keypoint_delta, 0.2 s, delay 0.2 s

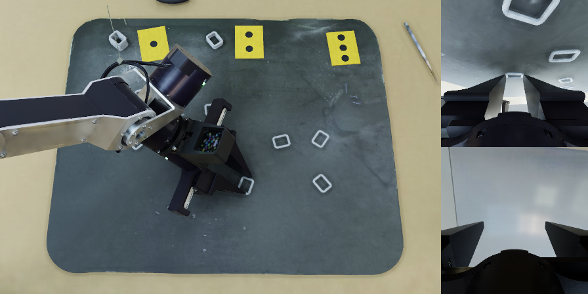R 350 532 244, 18 -2 98, -98 12 18, 88. L 23 690 202, 68 69 -25, 35 -1 94, 24. Camera 706, -1 94 35, 100 1 0

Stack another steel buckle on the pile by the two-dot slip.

L492472501500500519515499526
